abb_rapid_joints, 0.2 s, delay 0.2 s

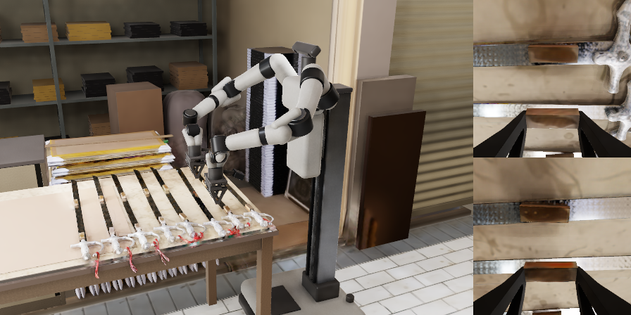R joints -50 39 -57 -86 -47 -51 -66, 438 -129 57, 0 2 -100, 4 100 2, 44. L joints -52 41 -58 -85 -52 -58 -59, 438 151 62, 1 -2 -100, 6 100 -1, 44. Camera 934 1689 819, -33 -88 -34, -94 35 0
T_ROB_R: MoveAbsJ [-49.9,38.8,-57.1,-86.2,-47.2,-50.8,-65.5], vmax, fine, tool0;
T_ROB_R: g_MoveTo 44.2;
T_ROB_L: MoveAbsJ [-52.0,41.5,-57.6,-84.7,-51.7,-57.6,-58.7], vmax, fine, tool0;
T_ROB_L: g_MoveTo 44.5;

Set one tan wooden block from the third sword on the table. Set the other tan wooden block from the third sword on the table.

T_ROB_R: MoveAbsJ [-49.9,50.2,-61.6,-99.2,-47.6,-46.7,-63.1], vmax, fine, tool0;
T_ROB_R: g_MoveTo 33.7;
T_ROB_L: MoveAbsJ [-52.4,49.3,-64.2,-98.5,-48.0,-46.9,-61.3], vmax, fine, tool0;
T_ROB_L: g_MoveTo 33.8;
